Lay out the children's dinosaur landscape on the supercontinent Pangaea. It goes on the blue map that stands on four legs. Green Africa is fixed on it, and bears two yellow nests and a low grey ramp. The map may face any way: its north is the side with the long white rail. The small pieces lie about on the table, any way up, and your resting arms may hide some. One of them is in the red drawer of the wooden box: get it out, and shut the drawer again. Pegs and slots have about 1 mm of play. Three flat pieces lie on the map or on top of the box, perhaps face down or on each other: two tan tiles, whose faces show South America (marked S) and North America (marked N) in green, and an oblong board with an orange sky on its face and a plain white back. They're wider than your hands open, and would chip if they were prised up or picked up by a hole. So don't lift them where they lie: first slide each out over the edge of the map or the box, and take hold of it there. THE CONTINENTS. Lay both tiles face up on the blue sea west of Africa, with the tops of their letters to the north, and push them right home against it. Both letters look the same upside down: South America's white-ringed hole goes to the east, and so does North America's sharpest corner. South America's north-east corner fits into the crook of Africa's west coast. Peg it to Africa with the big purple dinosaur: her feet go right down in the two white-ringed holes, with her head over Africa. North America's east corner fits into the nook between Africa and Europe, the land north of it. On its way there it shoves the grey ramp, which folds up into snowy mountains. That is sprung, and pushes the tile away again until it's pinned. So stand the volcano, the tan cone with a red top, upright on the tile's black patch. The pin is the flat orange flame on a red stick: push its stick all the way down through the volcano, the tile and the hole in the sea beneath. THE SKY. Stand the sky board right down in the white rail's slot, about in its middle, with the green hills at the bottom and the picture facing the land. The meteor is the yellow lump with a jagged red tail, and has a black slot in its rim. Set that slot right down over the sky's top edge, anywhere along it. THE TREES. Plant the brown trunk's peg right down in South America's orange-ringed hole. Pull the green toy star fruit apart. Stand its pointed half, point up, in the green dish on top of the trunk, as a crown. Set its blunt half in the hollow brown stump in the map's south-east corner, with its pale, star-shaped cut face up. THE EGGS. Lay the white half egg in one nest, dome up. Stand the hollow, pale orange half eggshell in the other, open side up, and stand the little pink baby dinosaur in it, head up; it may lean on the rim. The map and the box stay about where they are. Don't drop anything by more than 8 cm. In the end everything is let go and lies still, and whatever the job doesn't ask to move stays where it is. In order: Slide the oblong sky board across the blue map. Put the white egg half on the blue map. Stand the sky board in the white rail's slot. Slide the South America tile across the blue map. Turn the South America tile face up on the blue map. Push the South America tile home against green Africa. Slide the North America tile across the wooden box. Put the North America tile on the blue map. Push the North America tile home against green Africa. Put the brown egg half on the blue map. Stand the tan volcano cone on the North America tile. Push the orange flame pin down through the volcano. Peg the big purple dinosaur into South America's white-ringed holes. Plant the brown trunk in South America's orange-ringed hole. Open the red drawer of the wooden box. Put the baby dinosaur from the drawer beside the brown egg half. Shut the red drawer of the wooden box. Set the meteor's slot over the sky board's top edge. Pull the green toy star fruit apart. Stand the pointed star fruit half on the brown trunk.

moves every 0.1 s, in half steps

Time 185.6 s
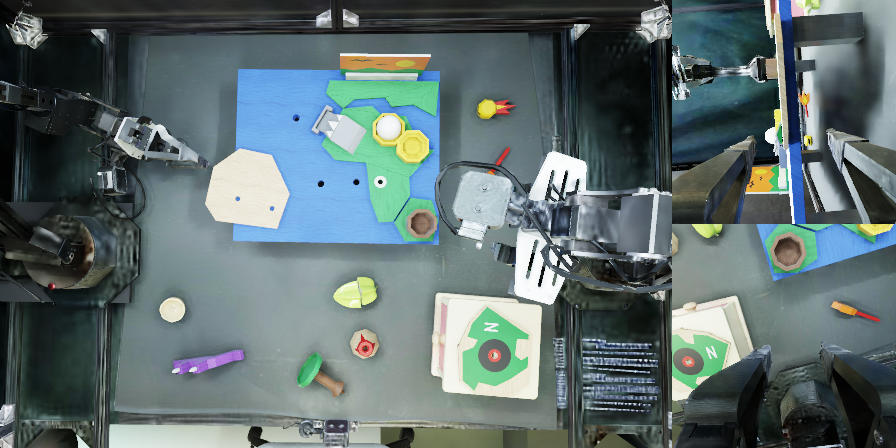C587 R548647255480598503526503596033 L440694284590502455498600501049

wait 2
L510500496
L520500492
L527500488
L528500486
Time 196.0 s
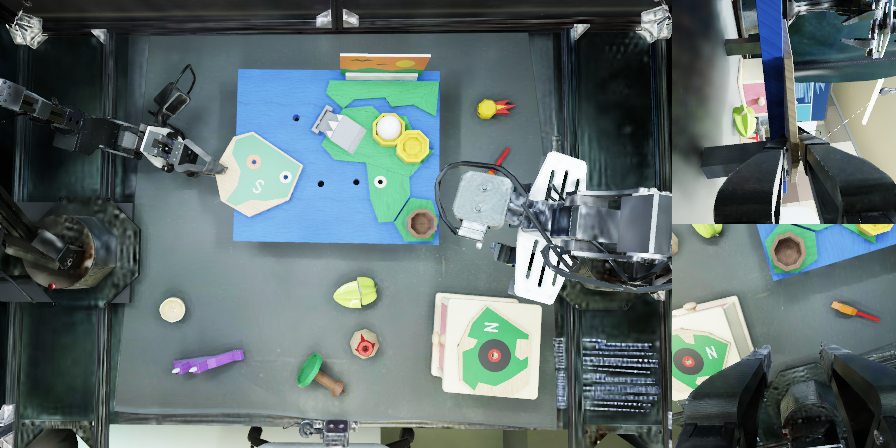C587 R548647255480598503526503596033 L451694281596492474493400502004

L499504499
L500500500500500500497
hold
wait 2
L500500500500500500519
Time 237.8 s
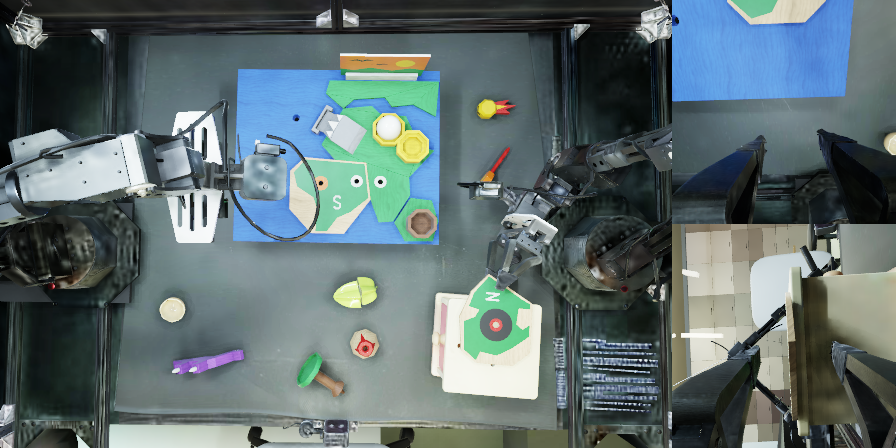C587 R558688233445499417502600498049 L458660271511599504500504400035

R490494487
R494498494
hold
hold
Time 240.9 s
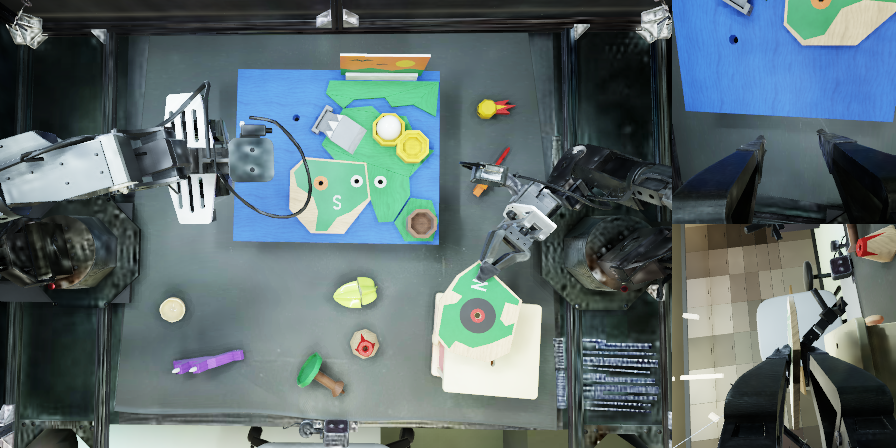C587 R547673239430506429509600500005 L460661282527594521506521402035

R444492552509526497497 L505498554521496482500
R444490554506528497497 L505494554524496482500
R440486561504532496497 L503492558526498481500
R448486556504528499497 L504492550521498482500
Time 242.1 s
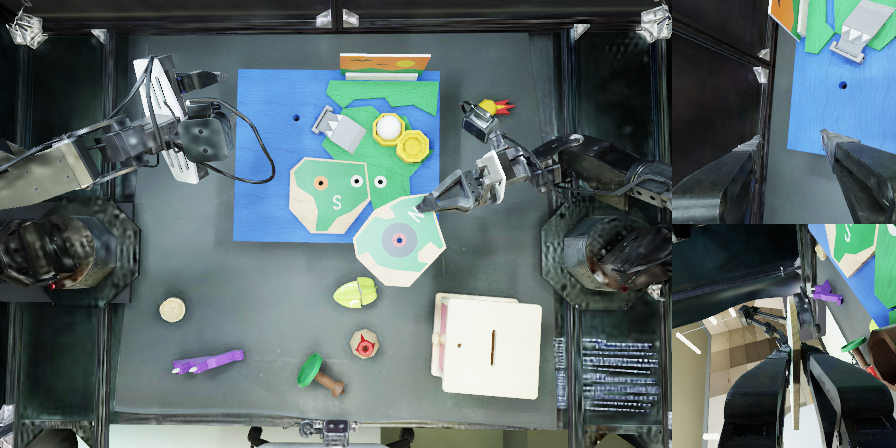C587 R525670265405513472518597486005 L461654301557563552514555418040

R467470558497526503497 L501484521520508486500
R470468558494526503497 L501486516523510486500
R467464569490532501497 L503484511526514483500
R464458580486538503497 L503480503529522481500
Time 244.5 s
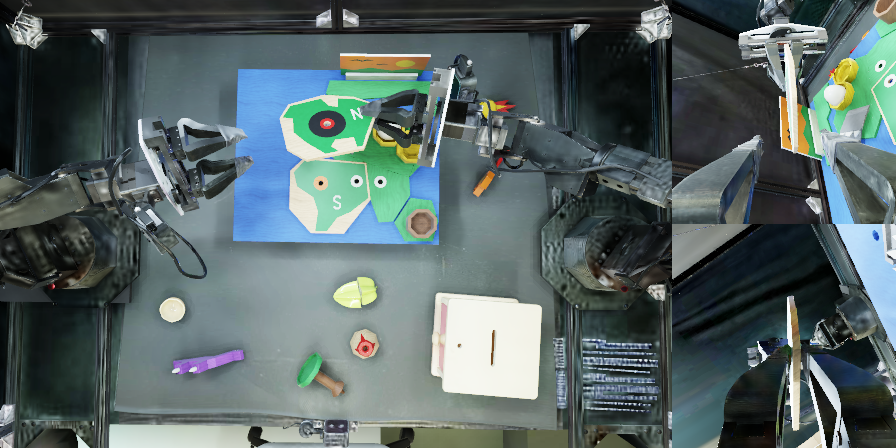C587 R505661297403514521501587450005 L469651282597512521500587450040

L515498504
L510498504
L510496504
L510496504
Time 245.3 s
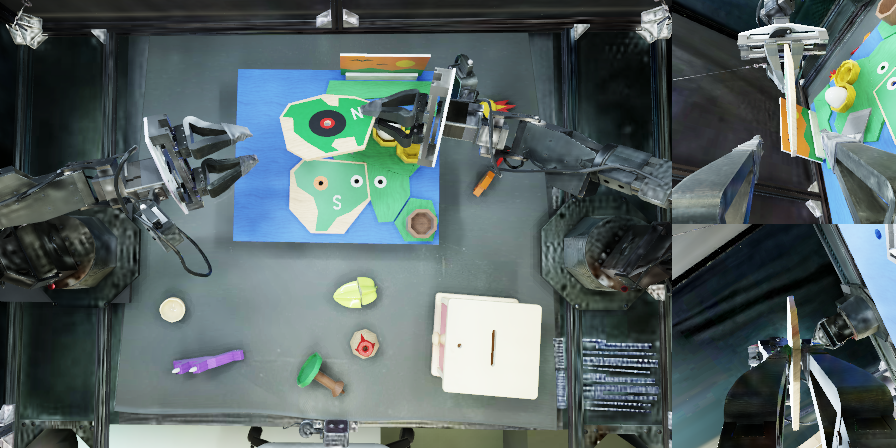C587 R505660297403513522501587450005 L470651282597512521500586450040

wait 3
L520504503
L540508506
L548512506
L545512503
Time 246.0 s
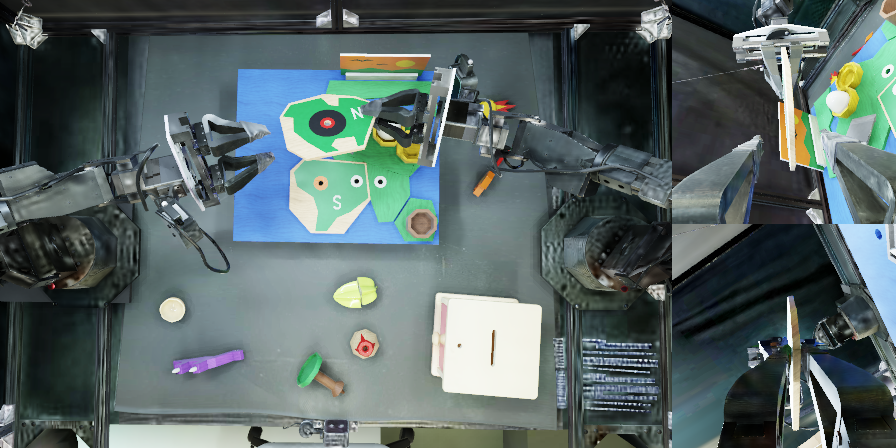C587 R505660297403513522501587450005 L477653284597513521500587450040

L535508505497500497500
L528504506
L524500505
L520498503
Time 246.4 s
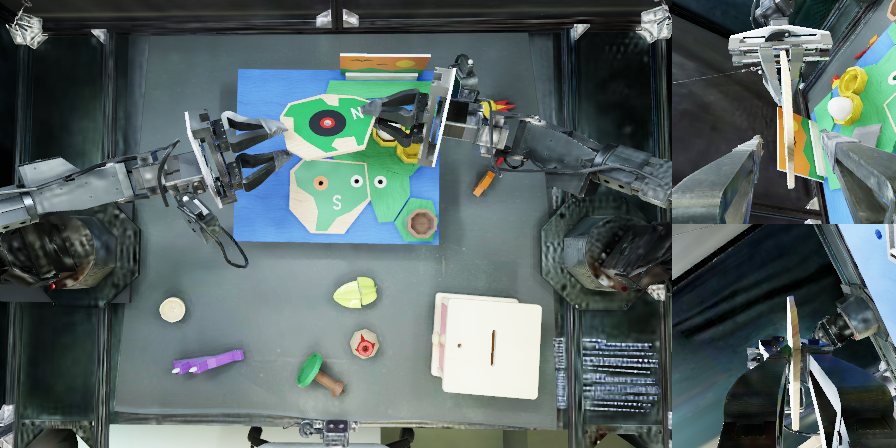C587 R505660298403513522501587450005 L482654285597512521500586449040

L513498499
L511498500
L513498502
L516500502
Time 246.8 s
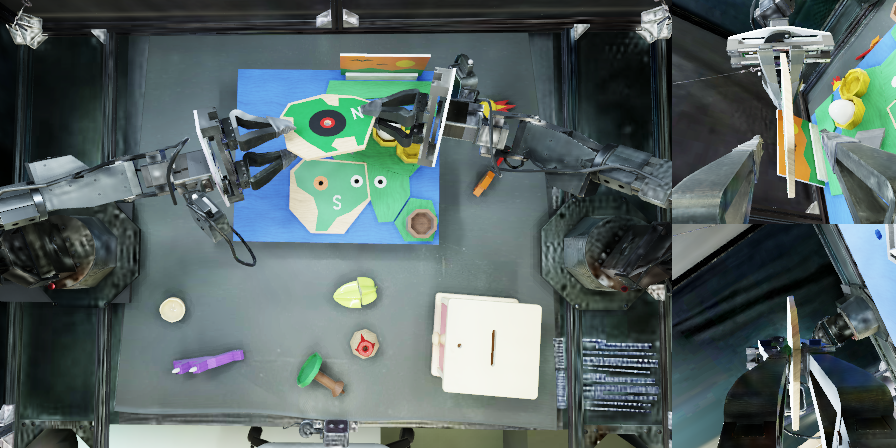C587 R505660298403513522501587450005 L484654285597512521500586449040

L516498502
L510496499
L506498497
L503496497
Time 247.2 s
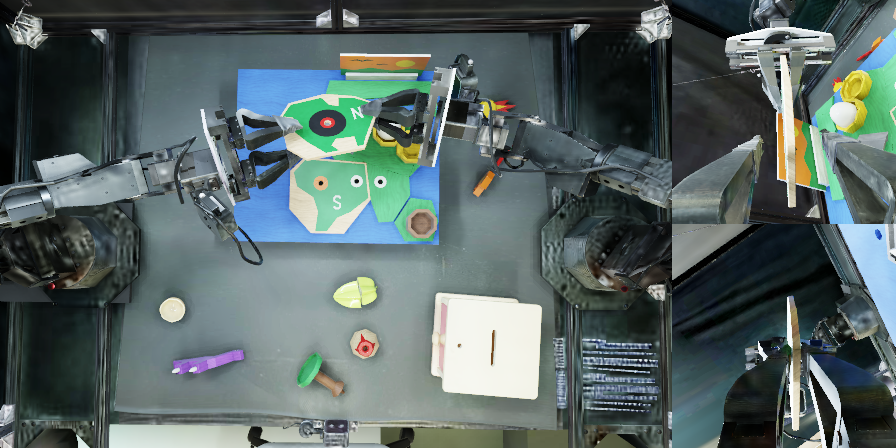C587 R505660298403513522501587450005 L486654286597512521500586449040

L500496497
L500496497
L500496497501500499460
L500496497501500499460
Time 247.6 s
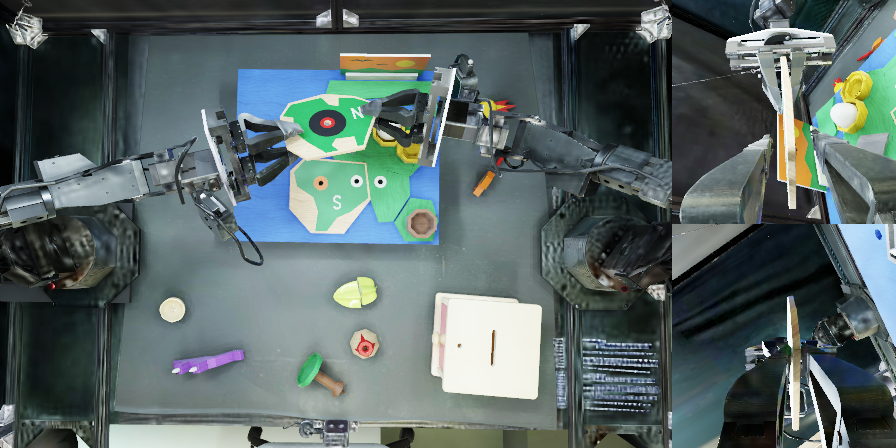C587 R505660298403514522501587450005 L486654286597512521501586449026

L499498499500500500474
L499498499500500500494
hold
hold
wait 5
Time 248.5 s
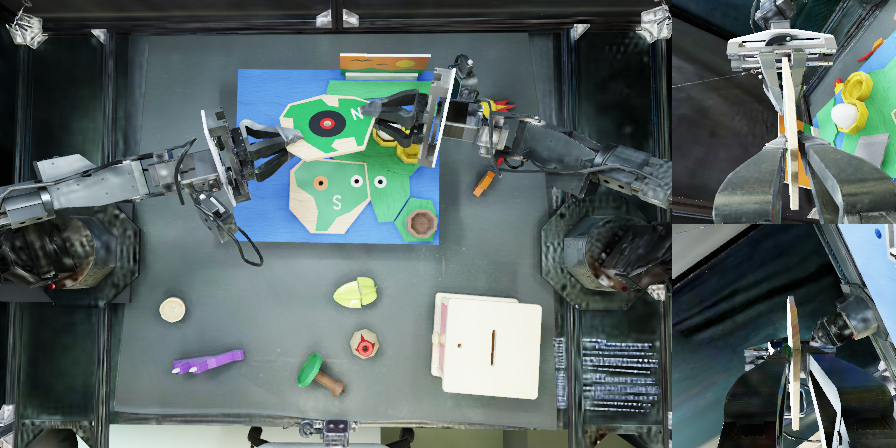C587 R505660297403513521501587450005 L486654285597512521501586449004

hold
R500502500500500500518
R499500501500500500518
R500500500500500500514
R499502499
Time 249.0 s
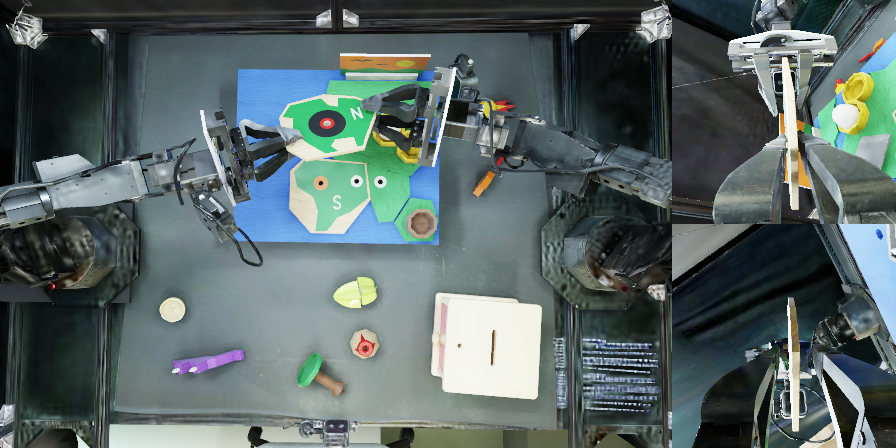C587 R505660298403513522501587450021 L486654285597511521501586449004

hold
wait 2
R514500495
R530498493
R544498491
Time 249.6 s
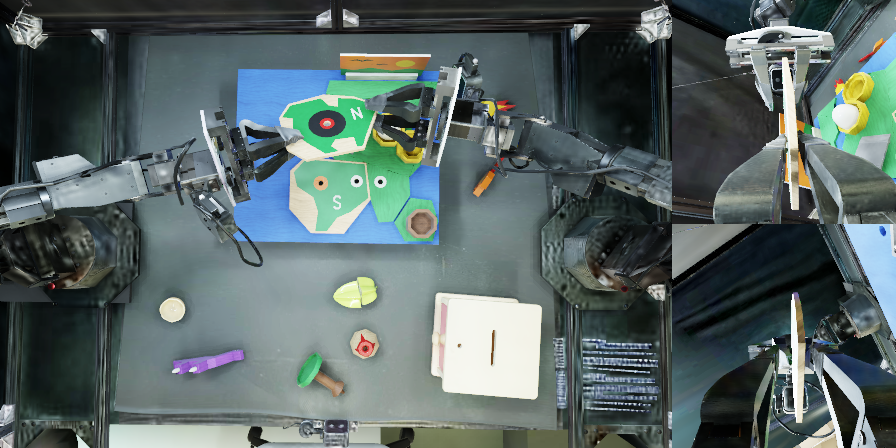C587 R507659297403512522500587451021 L486654285597511521501586449004

R550504488
R541506488
R534508489
R528510489
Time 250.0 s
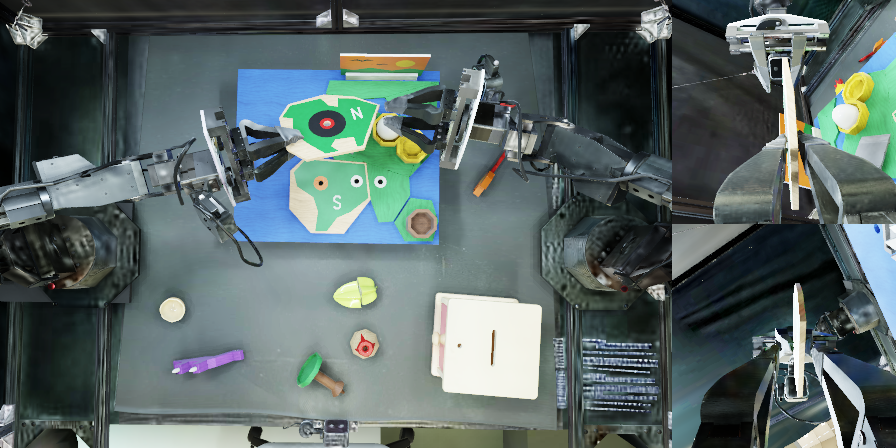C587 R514657296403512522500587451021 L486654285597511521501586449004

R527510490
R524512490
R523512492
R521512493
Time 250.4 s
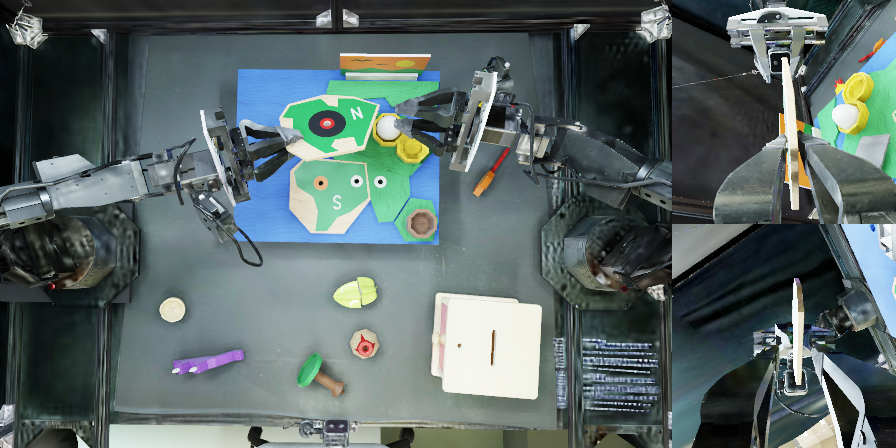C587 R517657295403512522500587451021 L486654285597511521501586449004

R523512492
R517512495
R513514496
R507516496
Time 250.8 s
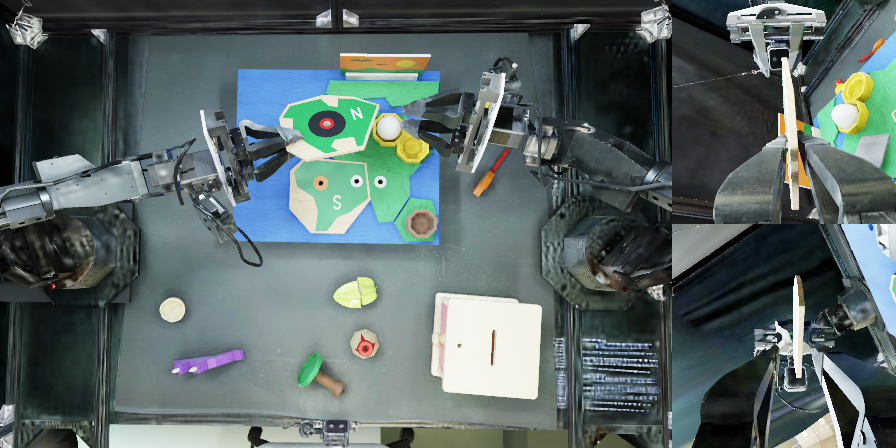C587 R519656295403512522500587451021 L486654285597511521501586449004

R504516496
R504516496
R504516496
R503514497
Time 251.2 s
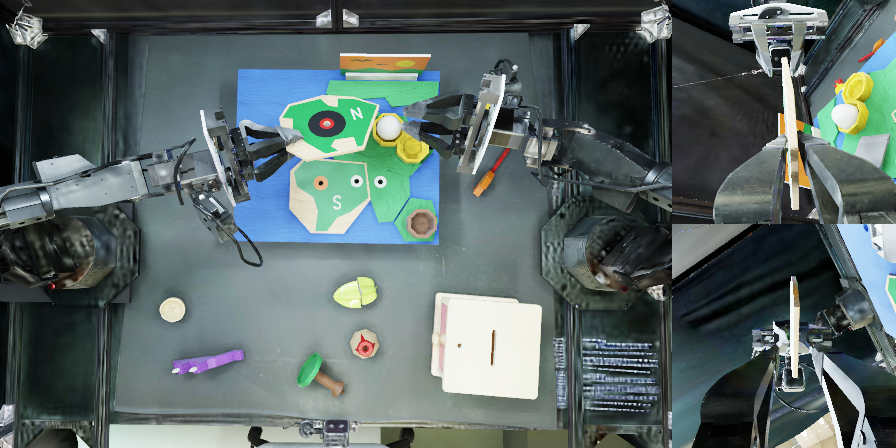C587 R519657294403512522500587451021 L486654285597511521501586449004

R501508499
R500506500
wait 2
R499492501501500501500 L500472503
R497478503504500504500 L501446504503500500497
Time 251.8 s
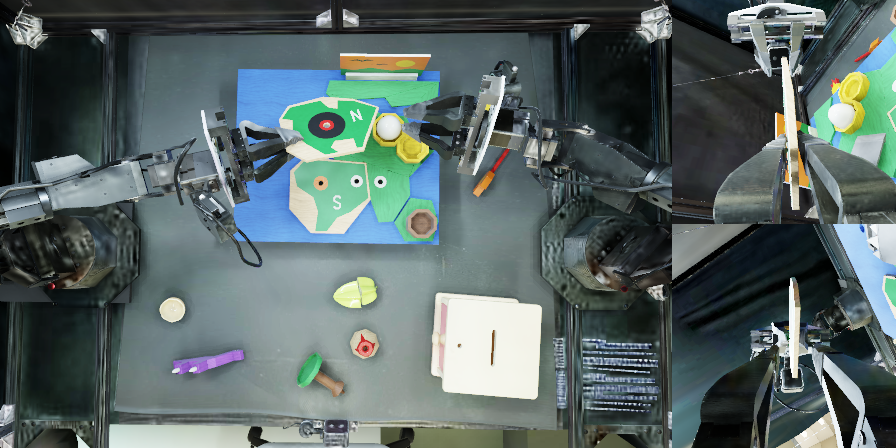C587 R520658294403513522501587450021 L486653285597513521499586448004

R497470503506500506500 L495426530518498499497
R496460504508500509500 L491422551531494498497
R496464504507500507500 L488438556527492496497
R493450504510500510500 L484462563533494499497
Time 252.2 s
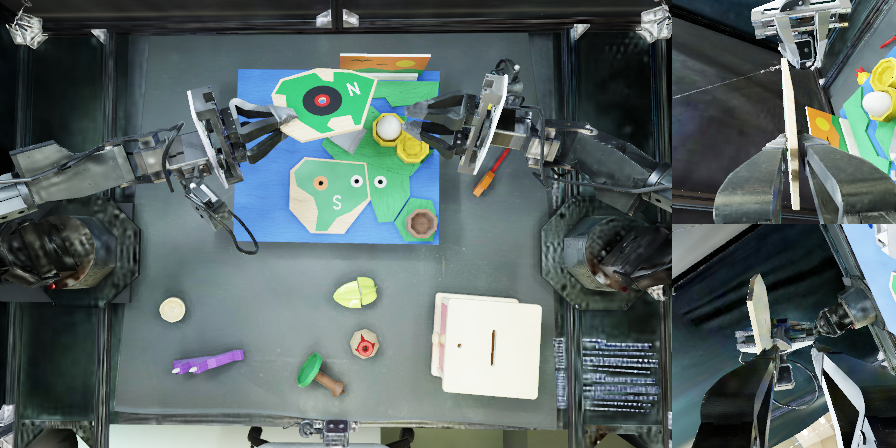C587 R520656294403511522499587452021 L485645291597511524500592460004

R491438506513500513500 L481478569540496501497
R491426506514500514500 L472500575545500503497
R493422504515500516500 L468518573545502506497
R494440503511500511500 L477518548530502505497
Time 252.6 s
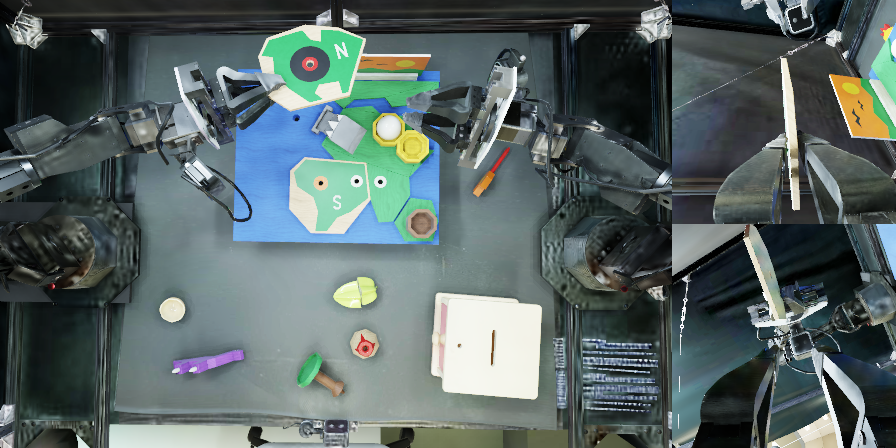C587 R519648295403504522494590456021 L481645302596507526497599484004

R493444501511500511500 L470534535524506507497
R494442500513500510500 L463548528527510507497
R494442500513498510500 L460550533527508507497
R496442499513498510500 L453554526520510506497
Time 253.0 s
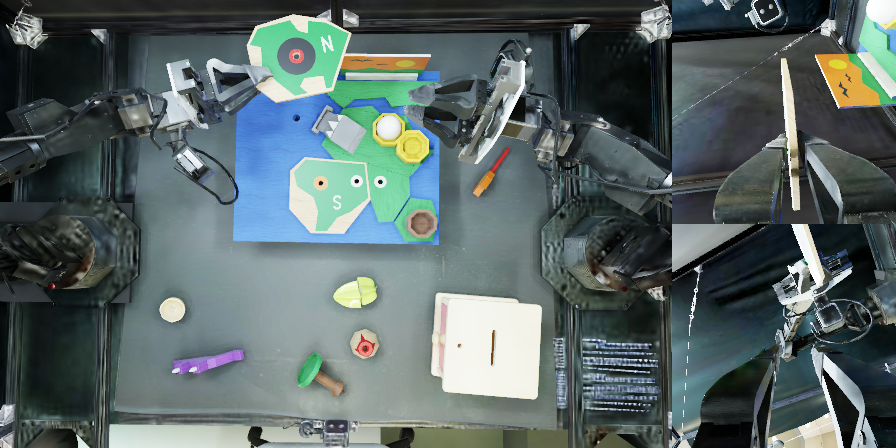C587 R519642295403500523490591459021 L476652306597507522493600499004

R496440499511498511500 L450560515517514506497
R497438497511500511500 L443566511515516504497
R497450497510500510500 L459544509511510503497
R499450499510500510500 L458544499506510500497
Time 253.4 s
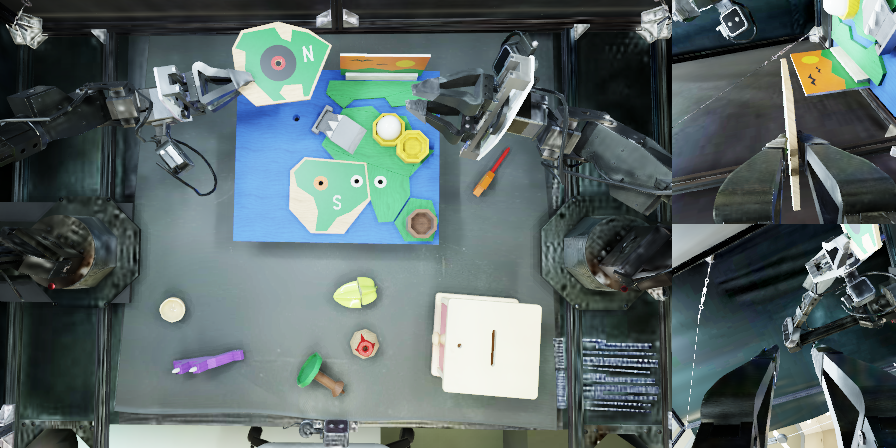C587 R519636295403495523487592463021 L468661308599508514491599509004

R499448499511500509500 L452552491501514499497
R497442497513498510500 L442560489500516497497
R497452497510500507500 L456542495499508499497
R499458496508500509500 L459544490493508496497
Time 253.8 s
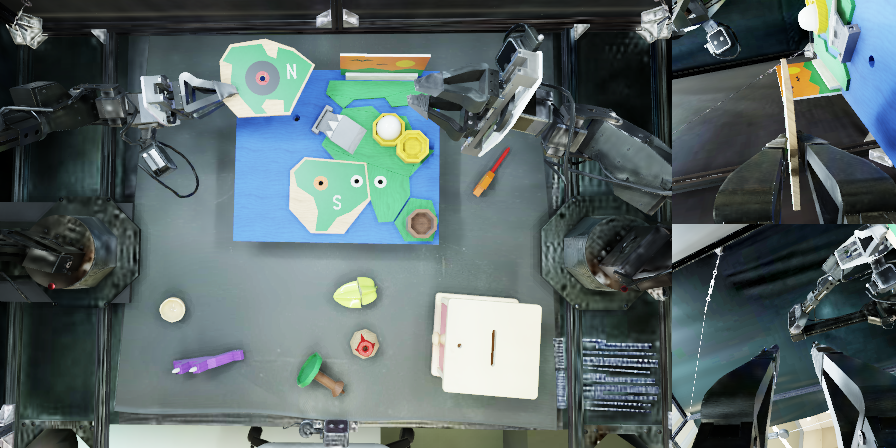C587 R519632295403492522484593466021 L460670307600507506493599511004

R499458496508500509500 L459552481487510493497
R499456496508498509500 L455554482485508493497
R497458494508498509500 L459546487485506493497
R499460496508498509500 L472540488490504496497
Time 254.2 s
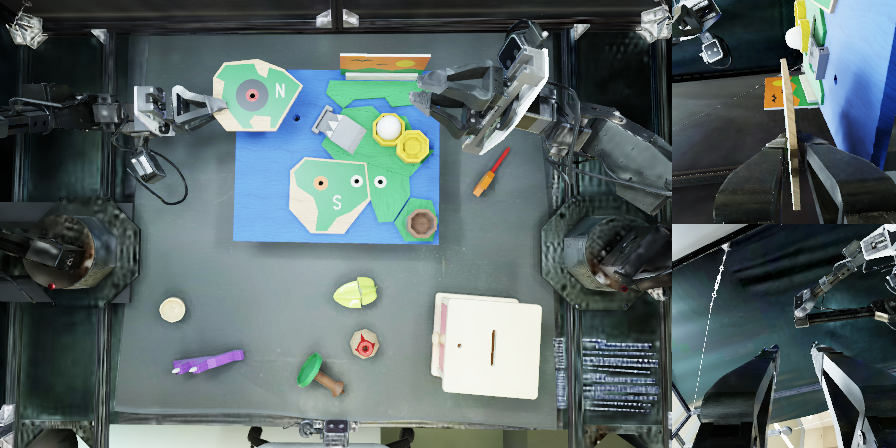C587 R519629295403489522482593467021 L454678304600503499497600504004

R499462496507500507500 L480536491493502496497
R499460496508500506500 L487530493
R499464496508500506500 L489526494
R499468496507498504500 L490522496496500499497
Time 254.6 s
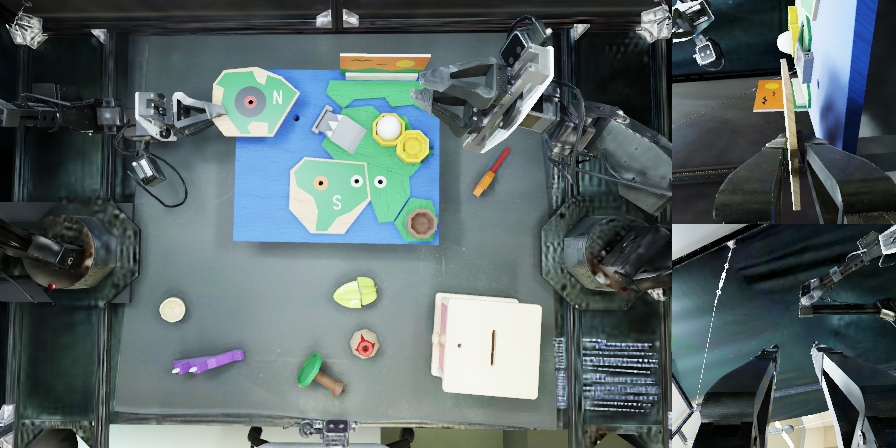C587 R519626295403487522480593469021 L452684303600501497499600501004

R497470494507498504500 L490518496
R499468496506500506500 L490516498
R499468496506500506500 L490516498
R499468496506500506500 L492514497
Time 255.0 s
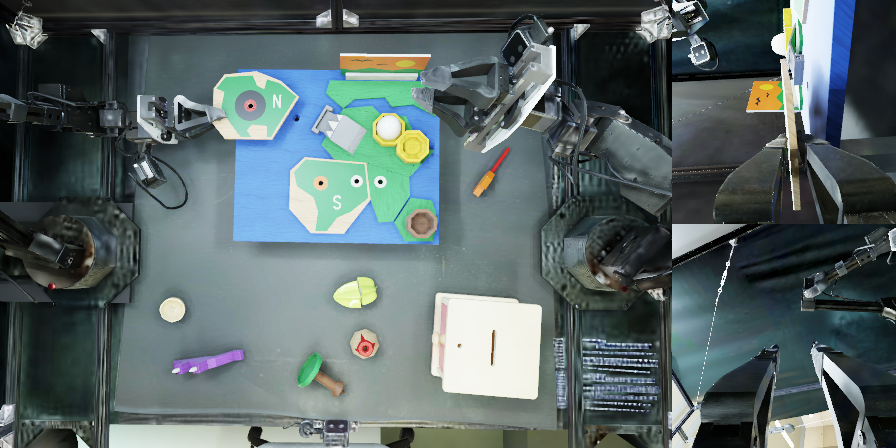C587 R519625294403486522480593469021 L452687303600500497500600500004

R497472494507498504500 L493508498
R497474494507498504500 L493504498
R497476494507498504500 L493502498
R497476497504500504500 L493500498
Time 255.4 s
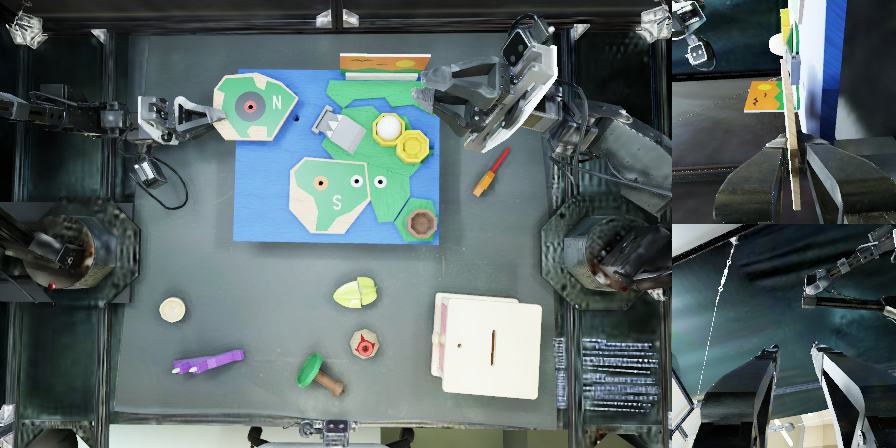C587 R519624294403486522479593470021 L452688303600500497500600500004

R497476497504500504500 L493500498
R499482499 L496500499
R499490499 L496500499
R499494499
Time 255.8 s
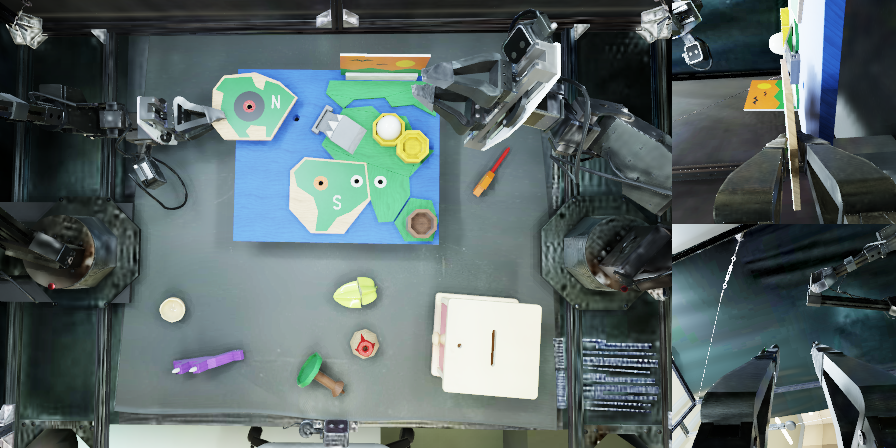C587 R519622294404484522478593471021 L451688303600500498500600500004

hold
hold
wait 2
L500502500503500500497
L500504500506500500497
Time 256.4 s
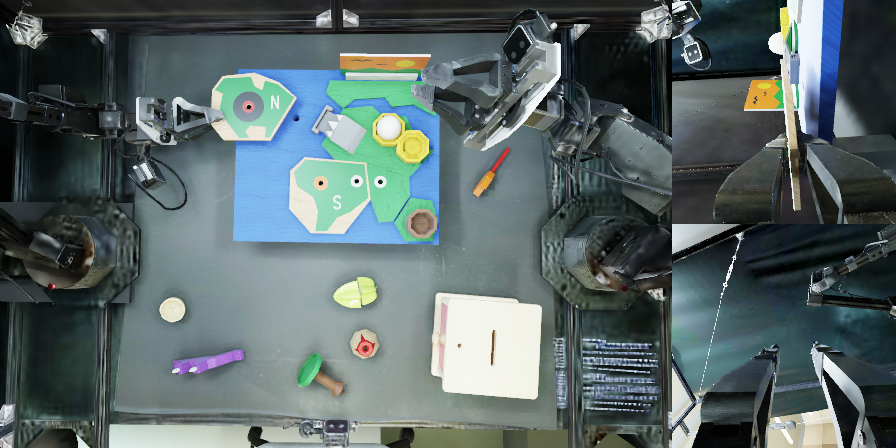C587 R519622294404484522478593471021 L451688303600500498500600500004

L500510500
L500516500
L501520501
L501520501
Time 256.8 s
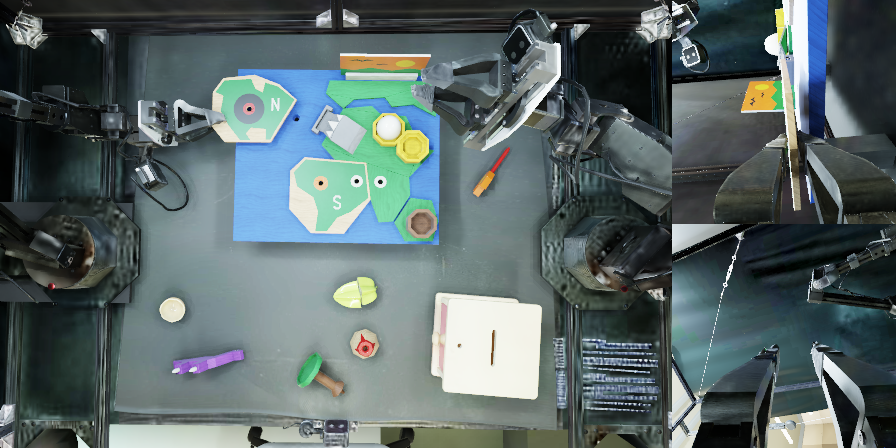C587 R519622294404484522478593471021 L451690302600500498500600502004

L501518501
L501518501
L500512503
L501506504
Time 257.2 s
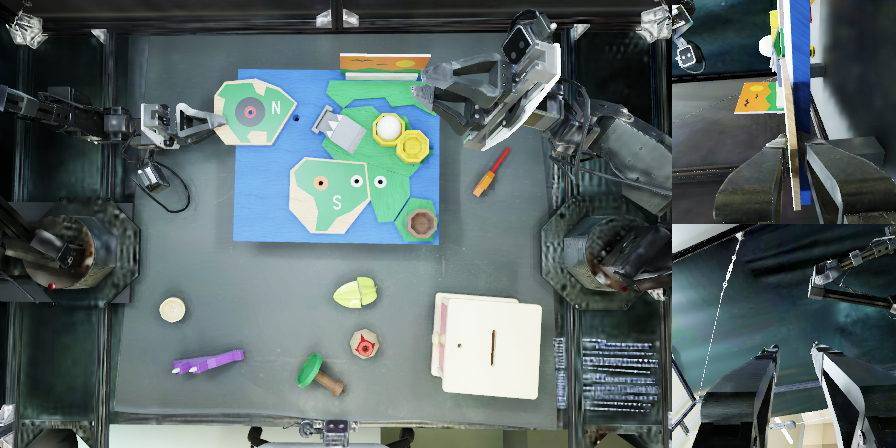C587 R519622294404484521478593471021 L451693302600501498499600502004

L501504504
L501502504
L501502504
L503502506
L501502504
hold
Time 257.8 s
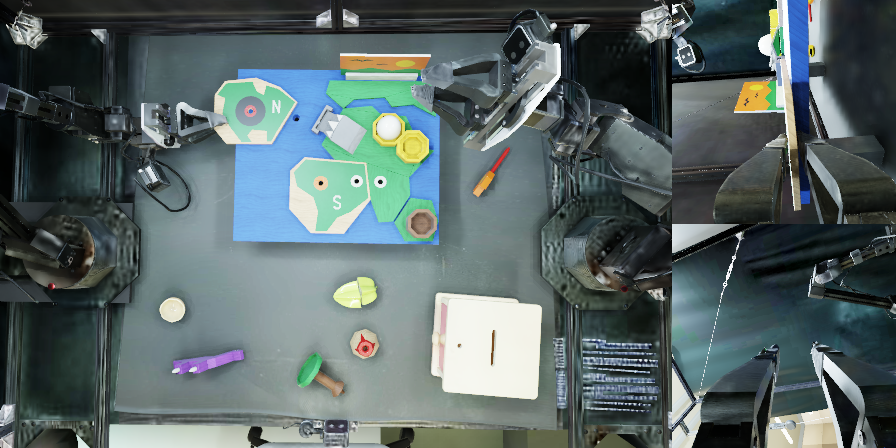C587 R519622294404484521478593471021 L451693302600500498500600502004

hold
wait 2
L500500500500500500519
L500500500500500500519
L500500500500500500514
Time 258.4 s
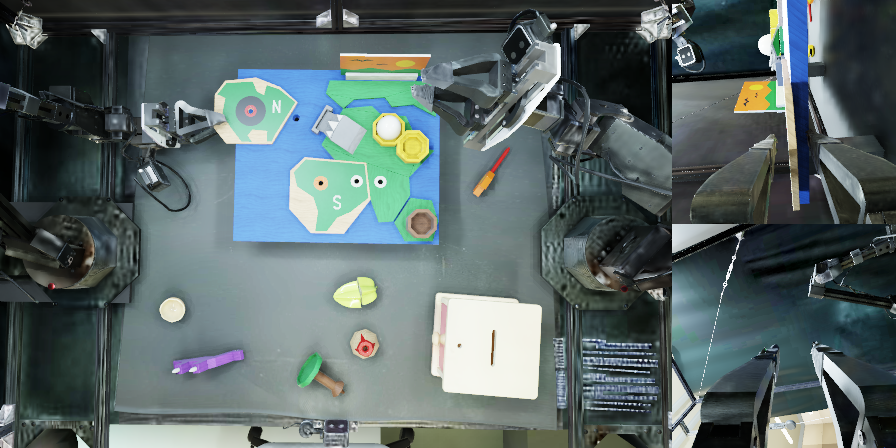C587 R519622294404484521478593471021 L451693302600500498500600502020

hold
hold
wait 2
L487500501
L476500501
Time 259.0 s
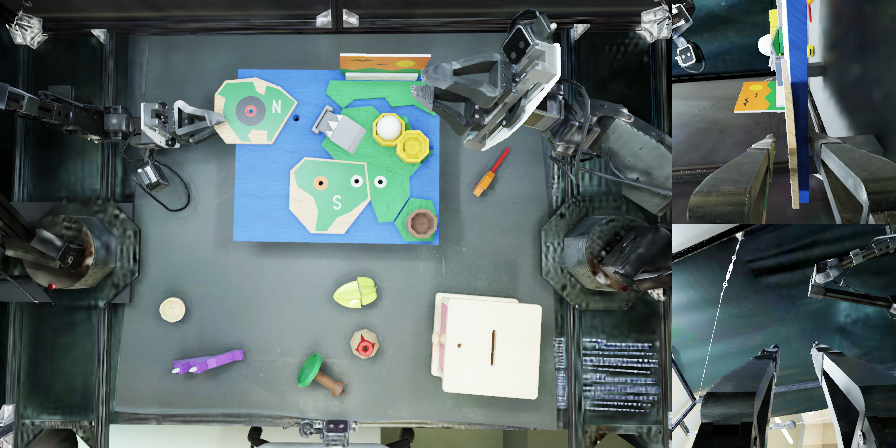C587 R519622294404484521478593471021 L450693302600500497500600502022

L467500501
L467498498
L477498497
L480498494
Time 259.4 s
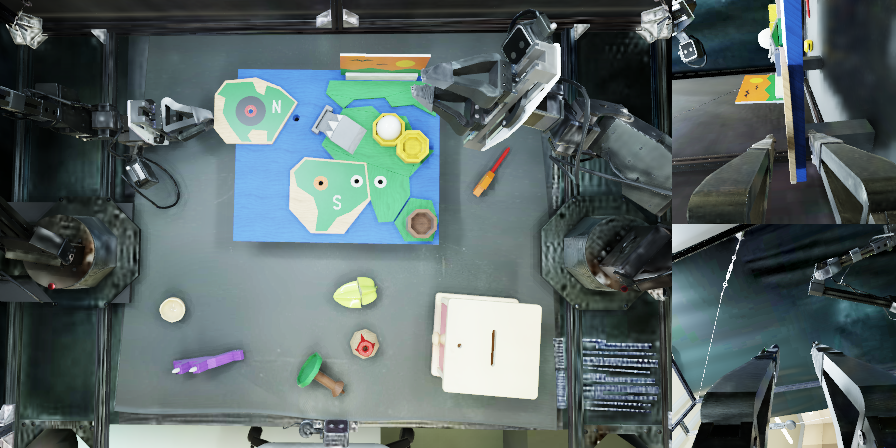C587 R519622294404484521478593471021 L445693304600500498500600503022

L483498491
L482498493
L482498493
L482498493
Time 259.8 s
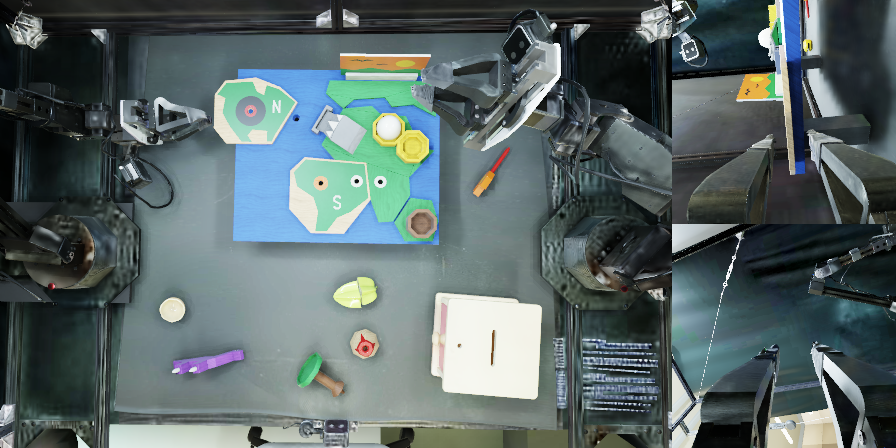C587 R519622294404484521478593471021 L442693304600500498500600503022

L483498491
L489498491
L496498490
L500498492
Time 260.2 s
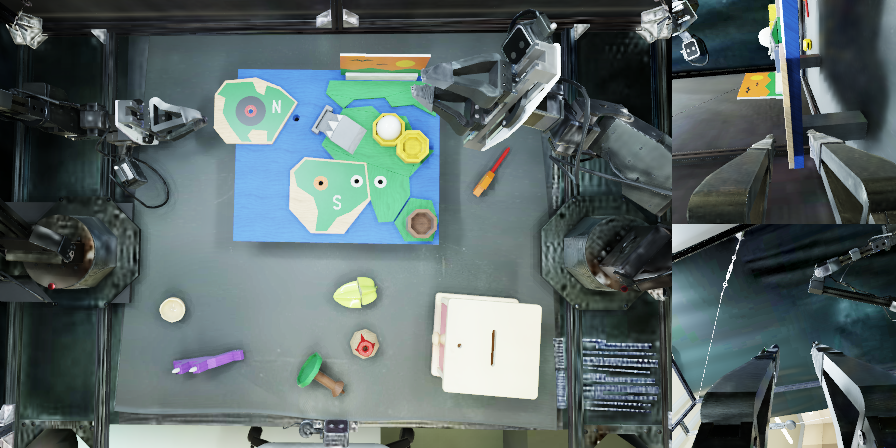C587 R519622294404484521478593471021 L440693304600500498500600503022

L500498492
L500498492
L500498492
L500498494
L500498497
hold
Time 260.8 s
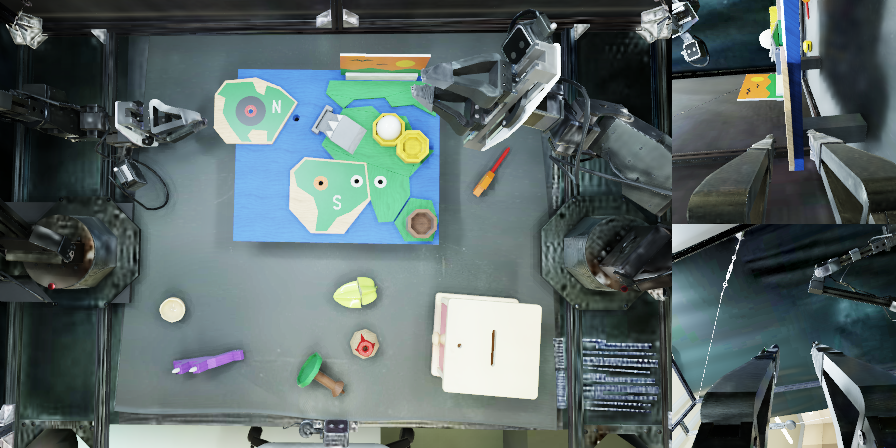C587 R519622294404484521478593471021 L440693303600500498500600502022

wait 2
L492472497
L482446496503502500500
L505430468513514504500
L535430441521522510500
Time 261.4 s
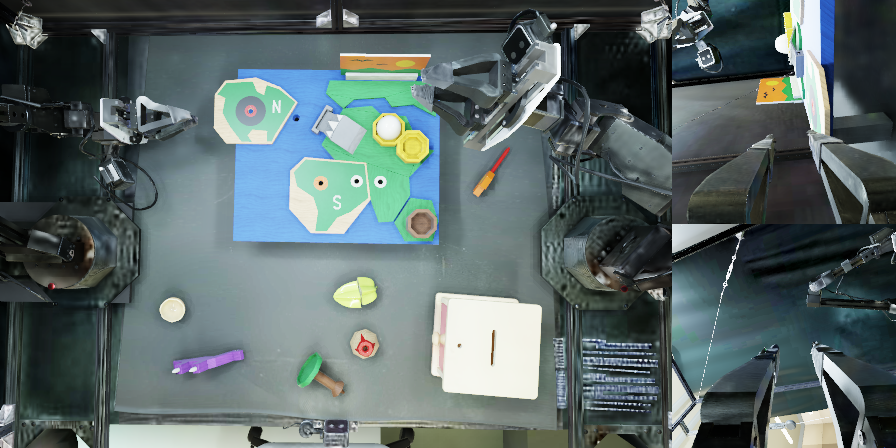C587 R519622294404484521478593471021 L440683300600502494499600507022

L552446424524528510500
L552462424521526507500
L545470431518522507500
L529482458510512504500
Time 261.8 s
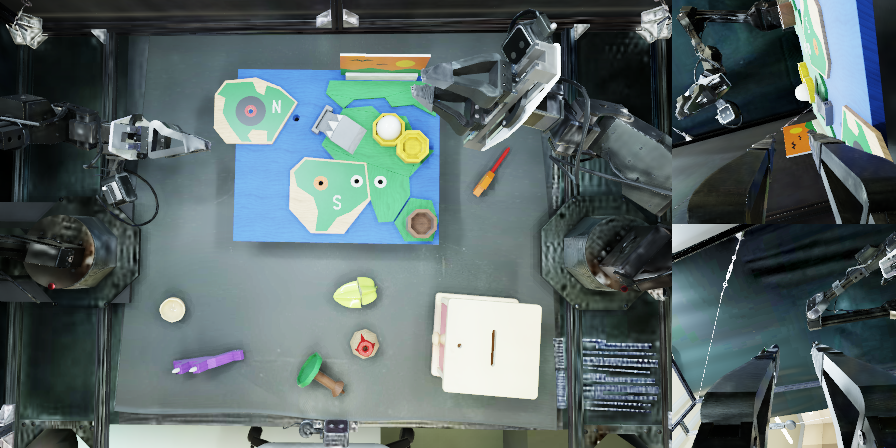C587 R519622294404484521478593471021 L448676286597508479497598521022

L526482458511512503500
L528480451513514502500
L533474434517518500500
L525482454511512500500
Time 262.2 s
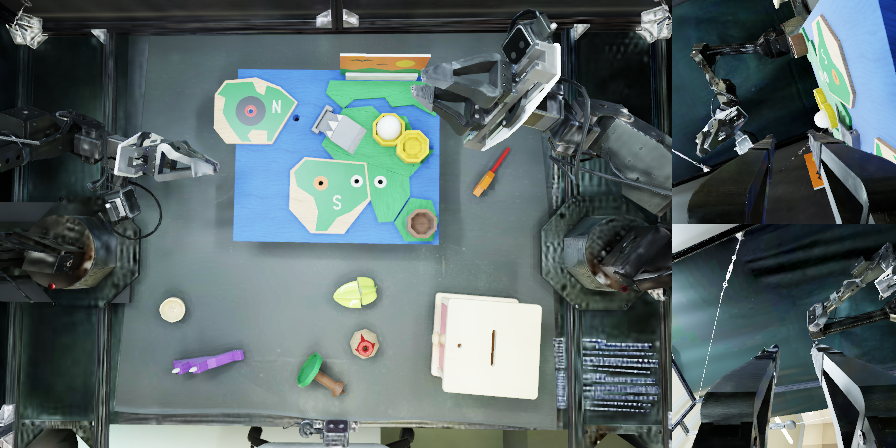C587 R519622294404484521478593471021 L452672276595511470499595531022

L523482455511510500500
L523480449514512500500
L529474432518516499500
L522482454511510500500
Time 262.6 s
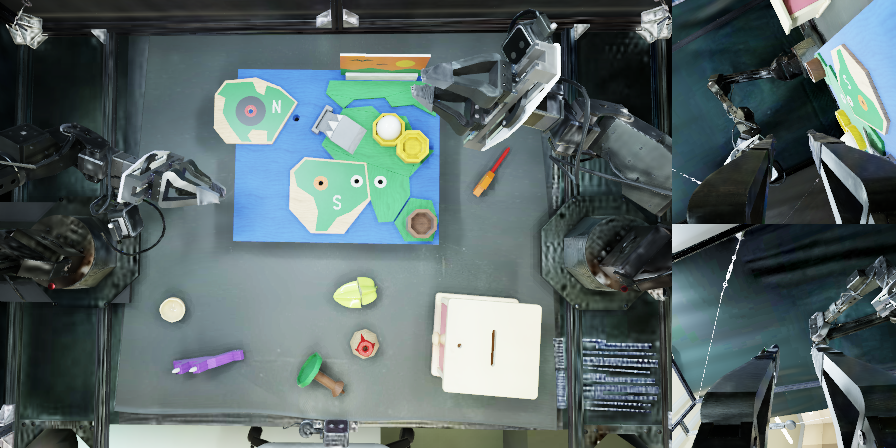C587 R519622294404484521478593471021 L456668265592514463503591541022

L541472471517498500505
L561458480524488502505
L569452505518478502500
L567450540511468500500
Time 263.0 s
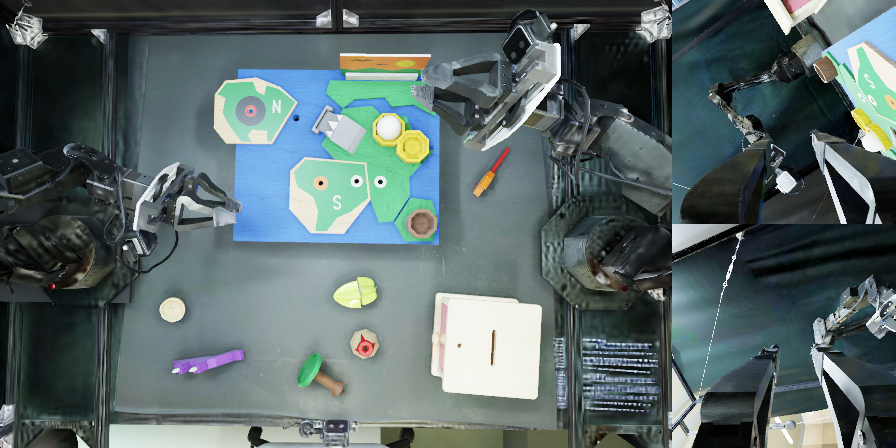C587 R519622294404484521478593471021 L463663260593519468500586551026

L553460557504468501500
L549462567499466501500
L547462574496464501500
L539468566496470499500
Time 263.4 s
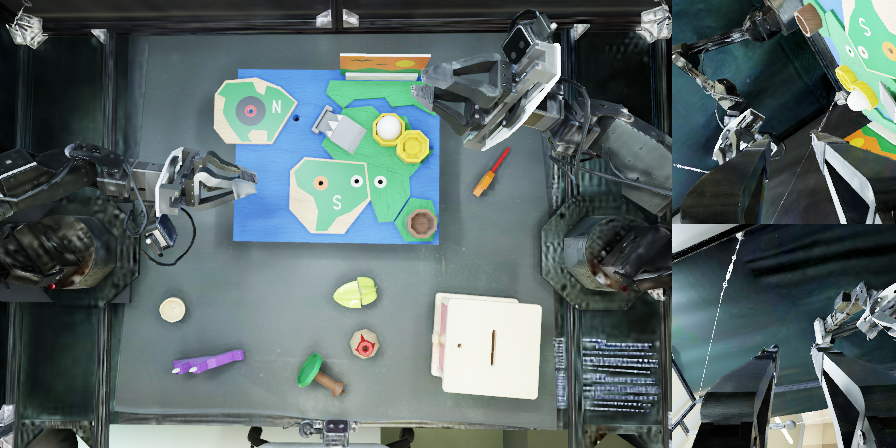C587 R519622294404484521478593471021 L470658271597521490486585550026

L536470568493468501500
L536470580490462501500
L529474561492472500500
L525478565489470500500
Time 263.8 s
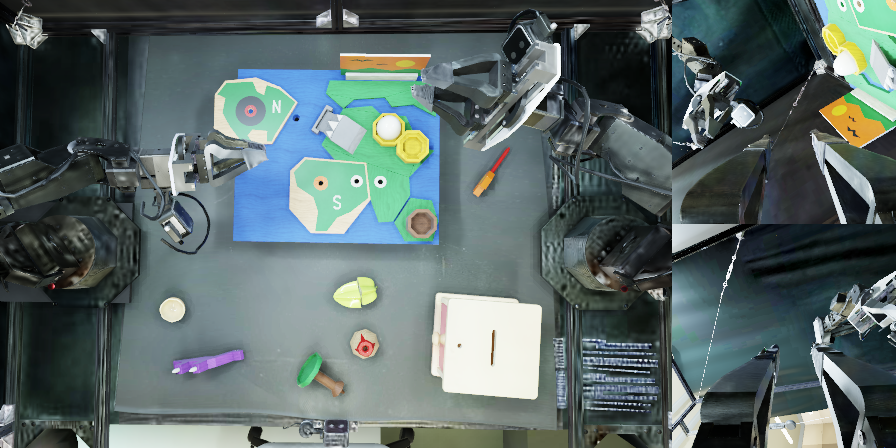C587 R519622294404484521478593471021 L474655281597523507476587544026

L524478577486464503500
L524480588482458504500
L520482587482458504500
L515486561486472503500
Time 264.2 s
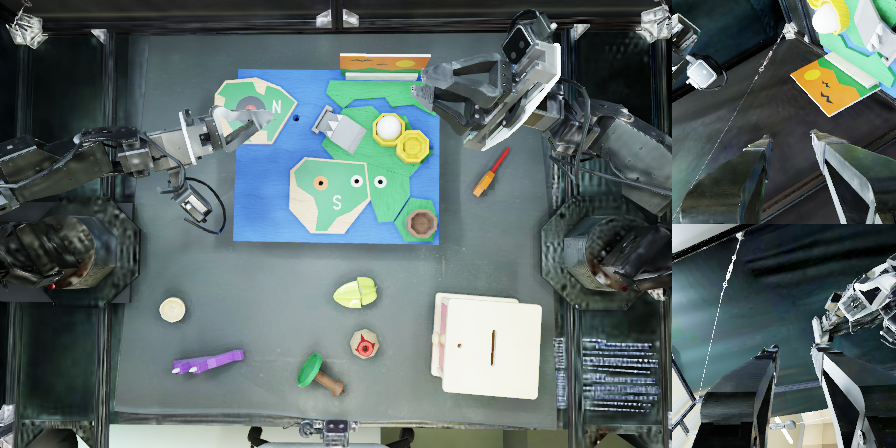C587 R519622294404484521478593471021 L476654294592528526465589529026

L512488552487474501505
L511490548487476501505
L511490548487476501500
L511488534490482498500
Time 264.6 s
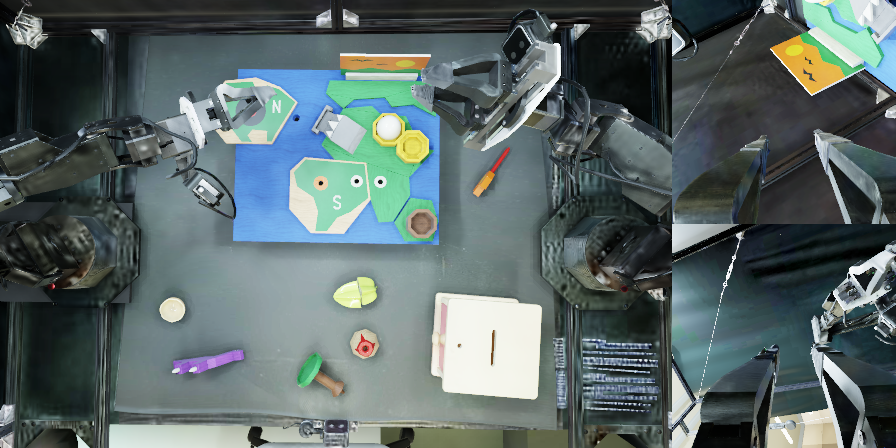C587 R519622294404484521478593471021 L475654302587532537459590518031

L511490528490486498500
L510488527492486500500
L510490527492488500500
L511490526494488500500
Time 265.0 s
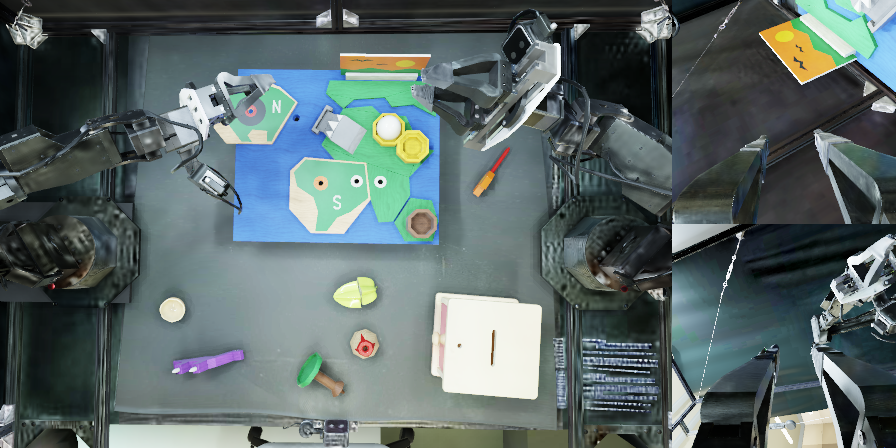C587 R519622294404484521478593472021 L475655305584535541457590511031

L511488526496488499500
L510488524493488498500
L510490521493488498500
L513488516496494499500
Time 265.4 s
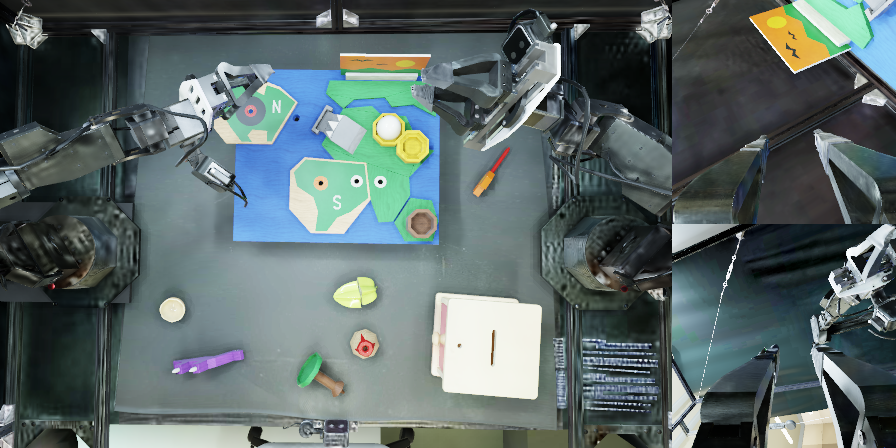C587 R519622294404484521478593472021 L474656308581538545456589504031

L513488510
L514486506
L514484506
L513484507
